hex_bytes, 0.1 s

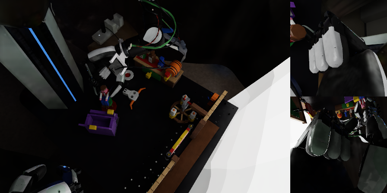R -202 452 65, -17 31 94, -95 -32 -6, 17, tips 38 93 69, 39 51 73, 24 75 5, 40 72 -8, 55 71 -20. L -133 570 323, -7 77 -63, -99 3 16, 27, tips 18 -98 81, 18 -45 82, 14 -73 18, 31 -74 7, 48 -74 -3. Camera 665, 0 88 48, 100 0 0

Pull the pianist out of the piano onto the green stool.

800800800800800800C3D8008008008008008008008008008008008008008008007F87FE8208097FB7F2FFF800800800800800800800800800800800800800800800
